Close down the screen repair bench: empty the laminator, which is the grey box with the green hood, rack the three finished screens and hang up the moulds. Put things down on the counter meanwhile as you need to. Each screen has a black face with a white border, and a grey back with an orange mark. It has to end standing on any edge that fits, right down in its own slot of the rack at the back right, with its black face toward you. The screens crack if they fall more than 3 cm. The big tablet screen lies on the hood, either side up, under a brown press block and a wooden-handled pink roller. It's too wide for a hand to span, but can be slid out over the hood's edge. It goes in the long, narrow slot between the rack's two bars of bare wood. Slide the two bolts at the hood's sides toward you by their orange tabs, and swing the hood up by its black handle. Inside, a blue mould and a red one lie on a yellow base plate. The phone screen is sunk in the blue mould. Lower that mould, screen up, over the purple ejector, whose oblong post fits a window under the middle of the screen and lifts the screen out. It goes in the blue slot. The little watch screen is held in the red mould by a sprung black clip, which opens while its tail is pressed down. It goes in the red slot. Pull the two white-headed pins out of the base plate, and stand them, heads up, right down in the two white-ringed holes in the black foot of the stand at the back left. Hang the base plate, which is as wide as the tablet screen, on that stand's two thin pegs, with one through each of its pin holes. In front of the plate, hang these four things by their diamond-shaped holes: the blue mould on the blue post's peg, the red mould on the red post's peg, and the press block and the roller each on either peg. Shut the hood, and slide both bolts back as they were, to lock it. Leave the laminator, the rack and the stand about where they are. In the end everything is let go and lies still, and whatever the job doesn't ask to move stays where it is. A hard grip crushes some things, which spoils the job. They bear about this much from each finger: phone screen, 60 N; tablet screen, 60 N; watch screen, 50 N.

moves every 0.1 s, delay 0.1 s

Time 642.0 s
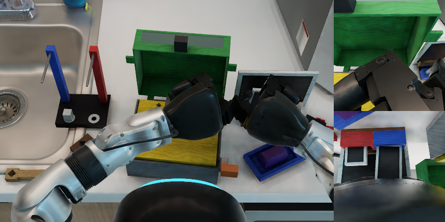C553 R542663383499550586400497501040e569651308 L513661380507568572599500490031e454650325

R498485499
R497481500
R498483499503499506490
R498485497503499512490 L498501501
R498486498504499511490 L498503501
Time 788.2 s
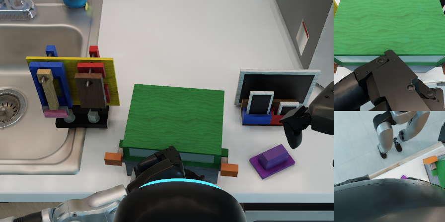C553 R554649345475594476411488544048e580620291 L499669348506575566600501490036e433653308

R485510501490517512494 L497488486489492492500
R485510501490517512500 L495493491485489489500
R486510501490517512500 L493494492484489489500
R486510501490517511500 L490496494484489488500
R486510501490517511500 L488497496484489488500
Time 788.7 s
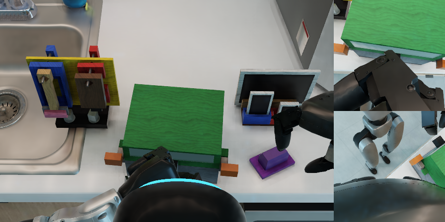C553 R548653345453584473428481566039e581620289 L497665343508585552599488504036e430652305

R486510501490517511500 L486497498484488488500
R487510500490517511500 L485496499484489488500
R487511500489517511500 L483497499484489487500
R486512500489517511500 L482497499485489487500e492494483
R488510500491514509500 L482495500485489486500e492494483
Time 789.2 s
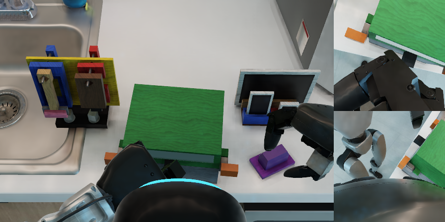C553 R543657346433571478451481585039e581621289 L490665342516594531593475526036e427649300

R491508500493511507500 L482494501486490486500
R493507500494508505500 L481493502486490487500
R492507499494508505500 L481494502485490487500
R493506499495507504500 L482494504485489487500
R494505499496506504500 L481495505485489487500
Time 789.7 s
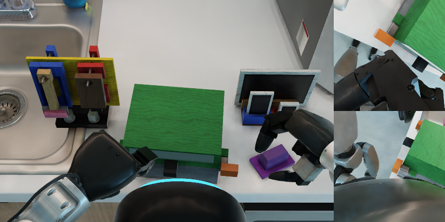C553 R539660347423561483468485594039e581622291 L482663342530594512582468547036e423645293

R495505499497505503500 L482495507485488487500
R495505499497505504500 L482495507485488487500e499502492
R495505499496505504500 L484494509485488488500e501505496
R494505499496505503500 L484495509485488488500
R494505499496505503500 L486495509485487489500
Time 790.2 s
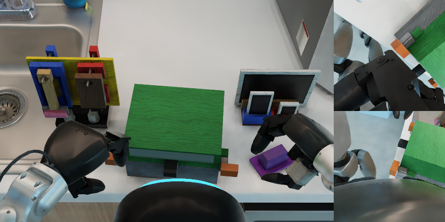C553 R537662347418556488478488597039e581623292 L475662344547588496565468569036e422644290

R494504499497505503500 L488496509485486489500
R494503500497505503500 L490496510485486490500
R494504499497504503500 L491497510485486490500
R494504500497504503500 L492499510484485490500
R494503500498505504500 L493501510484485490500
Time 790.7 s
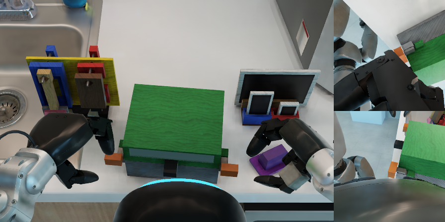C553 R535663347414551492487492599039e581624293 L471660348561578488546477586036e423645294

R494504499496506504500 L494504512483485491500
R493504499496506504500 L494506512484487492500
R494503499497504503500 L495506509488490495500
R495502500498503502500 L495507507491493496500
R496501500499502502500 L497506506494494497500
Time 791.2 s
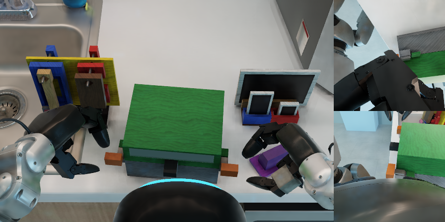C553 R533665347411545498496497600039e580625295 L470662352572567484528493596036e426647300

R496502499499502502500 L498506507494494497500
R496501499499502502500 L498505508494494497500
R495501499499502502500 L498505508494495497500
R496501499 L498504506496496498500
R497500500 L498502504498497499500
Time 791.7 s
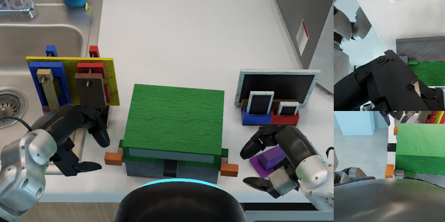C553 R532666347410543501501499600039e580626296 L470665354577562483521501598036e427648302

R498500499 L498500503
L499498503
L499498503
L499498503
L499498502
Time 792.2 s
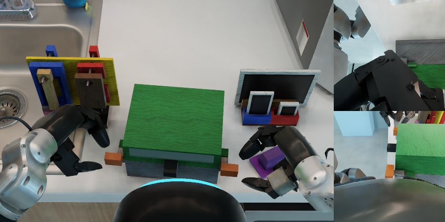C553 R532666347409542501501500600039e580626296 L470665354577561483519503598036e427649303

L499498501
hold
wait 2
R496501501 L503502500
R493503501 L505505499
R492504500 L507506499
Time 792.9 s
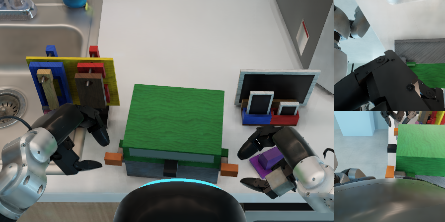C553 R531666347409542501500499600039e580627296 L470665355578561484519502598036e428649303

R493504500 L507507498
R493504499 L507507498
R493504499 L507506499
R494504499 L506505499
R495503499 L505504499
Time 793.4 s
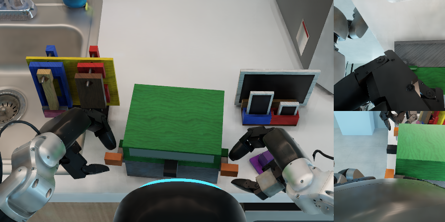C553 R527667347409543501500498600039e579629299 L473668354577561484519503598036e429650304

R498502499498501500469 L503502499500501500472
R499501499498500500469 L502501499500501500472
R499501499499500500479 L502501499500501500481
R499501499499500500492 L501501499500500500494
hold
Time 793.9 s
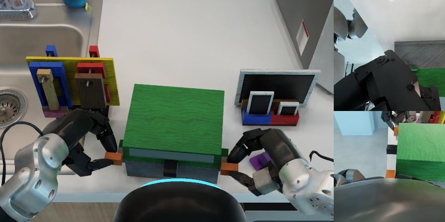C553 R527668347410543501501498600014e579629300 L474668354577561484519502598014e429651304

hold
hold
hold
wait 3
R500501503 L501501503
R500501506 L501500505
